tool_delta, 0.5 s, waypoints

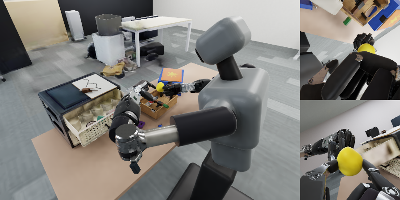R 56 445 720, -79 -26 -55, -60 43 67, 36, tips 23 17 162, 9 64 151, -2 34 79, -16 33 80, -26 24 71. L 30 435 657, 66 57 48, -19 -49 85, 44, tips -23 13 163, -11 67 149, 2 34 81, 17 33 81, 27 23 72. Camera 679, 0 59 81, 100 0 0

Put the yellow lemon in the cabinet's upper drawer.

R500500500500500500464t500500500i500500500 L502545519500500501506t500500500i500499500
